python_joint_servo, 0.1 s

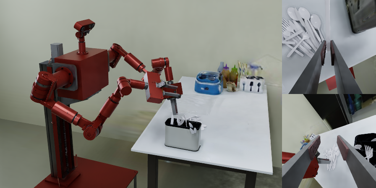R joints 152 -99 -99 -85 30 76 24, 625 -21 282, 71 64 -28, 41 -71 -58, 40. L joints -148 -96 142 -81 -37 100 -46, 588 115 100, 28 -22 -93, -28 -95 14, 9. Torso joints 520. Base. Camera 1098 -1613 870, -36 87 -34, 92 39 0
right.servo_j([2.651, -1.735, -1.731, -1.479, 0.528, 1.318, 0.418])
right.gripper.move(0.040)
left.servo_j([-2.587, -1.680, 2.471, -1.417, -0.649, 1.744, -0.803])
left.gripper.move(0.009)
torso.move(0.520)
base.move(0.000, 0.000, 0.000)

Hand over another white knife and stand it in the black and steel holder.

left.servo_j([-2.575, -1.649, 2.476, -1.500, -0.643, 1.693, -0.727])
left.gripper.move(0.006)
